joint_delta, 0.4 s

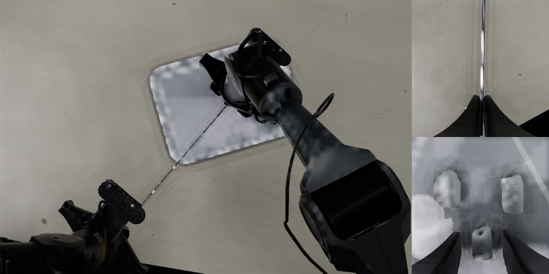R joints 36 127 -88 3 50 65, 361 -34 25, 11 6 -99, -50 -86 -11, 36. L joints -77 75 -22 22 32 -64, 94 121 43, 25 -13 -96, -50 -86 -1, 1. Camera 70 -27 888, 24 4 -97, 16 -99 0

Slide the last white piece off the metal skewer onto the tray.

R483394550496542487512 L500502499497496503499
